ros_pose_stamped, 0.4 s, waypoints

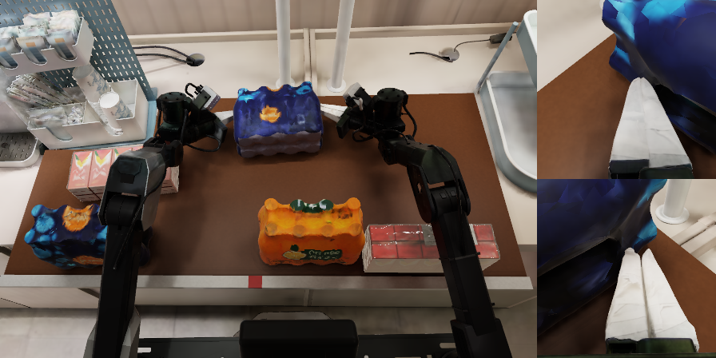R 627 -97 78, 58 78 -24, 80 -60 -1, 0. L 612 136 88, 62 -67 -42, -74 -68 -1, 0. Camera -23 3 908, 47 4 -88, -1 -100 -6
right_pose: {position: {x: 0.6266, y: -0.0972, z: 0.0778}, orientation: {x: -0.706, y: -0.350, z: -0.548, w: 0.278}}
right_gripper: {position: 0.0000}
left_pose: {position: {x: 0.6122, y: 0.1361, z: 0.0875}, orientation: {x: 0.769, y: -0.342, z: 0.497, w: 0.213}}
left_gripper: {position: 0.0000}

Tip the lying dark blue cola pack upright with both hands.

right_pose: {position: {x: 0.5726, y: -0.0481, z: 0.1197}, orientation: {x: -0.647, y: -0.423, z: -0.541, w: 0.331}}
left_pose: {position: {x: 0.5563, y: 0.1149, z: 0.1318}, orientation: {x: 0.741, y: -0.385, z: 0.499, w: 0.233}}
